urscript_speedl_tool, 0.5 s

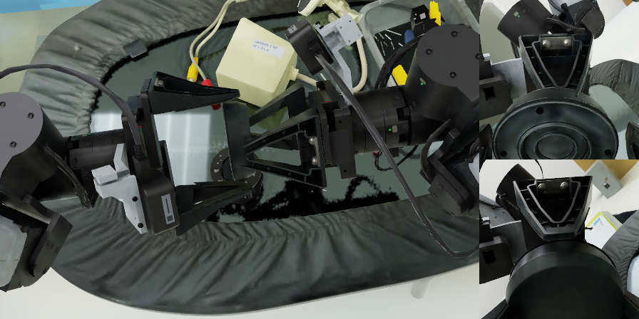R -29 540 233, -99 1 -14, -9 72 68, 63. L -45 537 230, 99 1 13, 9 70 -71, 91. Camera 700, -6 93 37, 100 7 0

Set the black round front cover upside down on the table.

speedl(in_tool([0.000, 0.000, 0.000, 0.00, 0.00, 0.00]), a=5) # right
rq_move(102) # right
speedl(in_tool([0.000, 0.000, -0.001, 0.00, 0.00, 0.00]), a=5) # left
rq_move(20) # left
